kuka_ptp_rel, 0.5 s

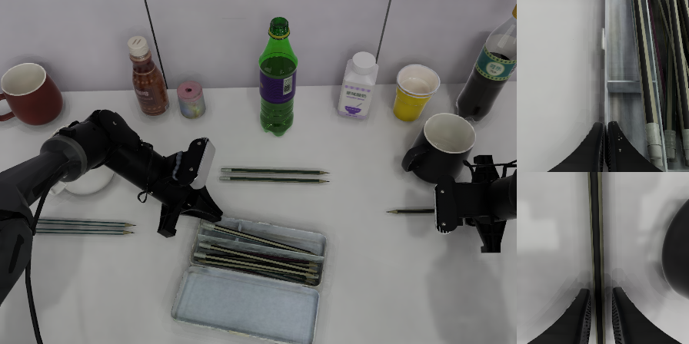R joints -7 103 -55 6 23 -102, 385 -327 16, 39 3 -92, 92 -1 39, 13. L joints -11 123 -86 -46 65 112, 372 81 28, -15 -65 -75, -98 20 2, 2. Camera 5 1 713, 55 1 -84, 0 -100 -1

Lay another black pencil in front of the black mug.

R: PTP_REL {A1 4.82, A2 -6.69, A3 0.74, A4 -5.28, A5 5.58, A6 9.40}
R: GRIP(12.1)
L: GRIP(0.0)
